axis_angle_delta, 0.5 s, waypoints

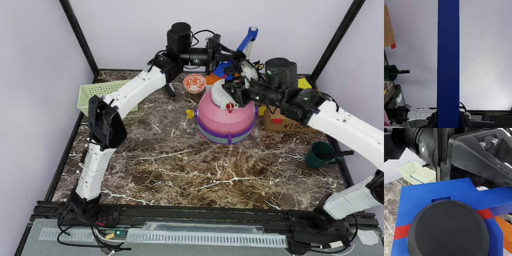R 334 -62 334, 62 69 -37, 75 -66 0, 26. L 407 -81 377, 0 -100 -1, 3 -1 100, 18. Camera -198 36 863, 56 2 -83, 4 -100 0

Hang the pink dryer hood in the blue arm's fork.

right position: 0.9 1.8 0.2; rotation: 0.83 -0.45 0.33 0.9; gripper: 0.0
left position: -1.7 -1.7 -0.2; rotation: -0.05 -0.48 -0.88 2.0; gripper: 0.5
